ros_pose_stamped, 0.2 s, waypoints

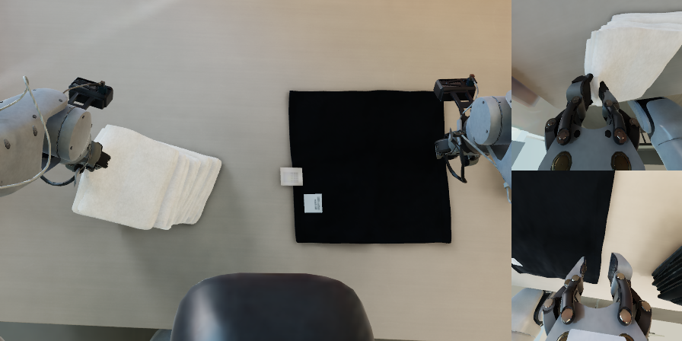R 452 -360 52, -1 9 -100, 12 -99 -9, 41. L 386 311 142, -1 0 -100, -24 -97 0, 9. Camera 189 7 1271, 17 1 -99, 5 -100 0
right_pose: {position: {x: 0.4524, y: -0.3598, z: 0.0517}, orientation: {x: -0.997, y: -0.062, z: 0.004, w: 0.043}}
right_gripper: {position: 0.0407}
left_pose: {position: {x: 0.3860, y: 0.3111, z: 0.1422}, orientation: {x: -0.992, y: 0.122, z: 0.006, w: 0.002}}
left_gripper: {position: 0.0092}

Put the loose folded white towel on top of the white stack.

right_pose: {position: {x: 0.4524, y: -0.3596, z: 0.0519}, orientation: {x: -0.997, y: -0.062, z: 0.004, w: 0.043}}
right_gripper: {position: 0.0403}
left_pose: {position: {x: 0.3892, y: 0.3129, z: 0.1351}, orientation: {x: -0.992, y: 0.123, z: 0.003, w: 0.001}}
left_gripper: {position: 0.0000}
